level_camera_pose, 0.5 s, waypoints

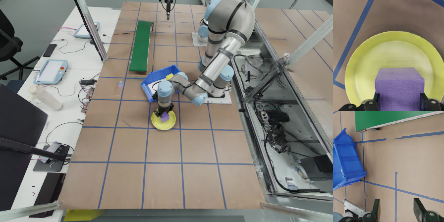R 41 627 1289, -1 76 -65, 0 65 76, 50. L 15 835 429, 0 100 1, 88 -1 48, 50. Camera 917, 4 88 48, 100 -4 0
R510657572499576435500565576050 L504709357500600501588499548050

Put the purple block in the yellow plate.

L504714357500600501588499548010
